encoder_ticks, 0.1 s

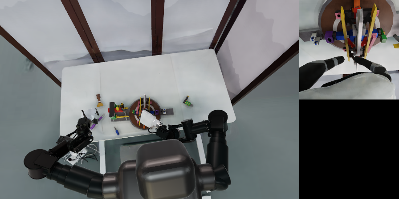R joints 68 -14 -4 108 -135 29 -36, 360 27 143, 51 -9 -85, 17 99 0, 17, tips -29 134 182, -35 168 191, -34 130 137, -57 133 135, -75 133 133. L joints -76 67 14 -110 59 7 39, 379 327 131, -3 -37 -93, 100 7 -6, 25, tips 47 129 181, 54 170 189, 48 129 136, 70 130 131, 89 132 128. Camera 40 19 1244, 36 -2 -93, -8 -100 -2
2826,1889,2001,3282,511,2373,1636,17,-29,134,182,-35,168,191,-34,130,137,-57,133,135,-75,133,133,1182,2805,2206,795,2719,2133,2493,25,47,129,181,54,170,189,48,129,136,70,130,131,89,132,128

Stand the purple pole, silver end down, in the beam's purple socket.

2826,1889,2001,3282,511,2373,1636,22,-29,134,182,-35,167,191,-34,130,137,-57,133,135,-75,133,133,1195,2789,2207,817,2687,2155,2513,29,47,130,181,54,169,189,48,129,136,69,130,131,89,132,128
